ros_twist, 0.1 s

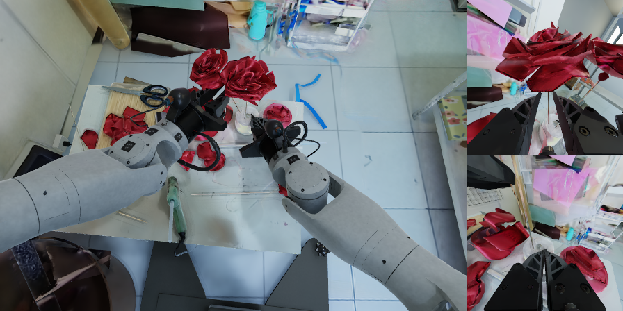R 601 22 55, 78 44 -45, 50 -87 0, 0. L 619 98 152, 84 -49 -24, -41 -85 32, 28. Camera 269 41 734, 32 3 -95, 11 -99 1

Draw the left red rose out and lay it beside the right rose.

right_twist: {linear: {x: 0.003, y: 0.004, z: 0.007}, angular: {x: 0.00, y: 0.00, z: 0.00}}
right_gripper: {position: 0.000}
left_twist: {linear: {x: -0.004, y: -0.009, z: 0.005}, angular: {x: 0.00, y: 0.00, z: 0.00}}
left_gripper: {position: 0.000}
